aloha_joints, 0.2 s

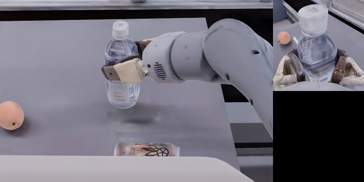R joints -14 21 39 69 30 47 -49, 630 -18 140, 49 74 -47, 83 -56 0, 62. Camera -37 -54 715, 71 0 -70, 1 -100 0
[-0.246, 0.366, 0.672, 1.207, 0.525, 0.818, -0.848, 0.38]

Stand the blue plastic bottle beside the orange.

[-0.230, 0.352, 0.680, 1.222, 0.516, 0.804, -0.829, 0.13]
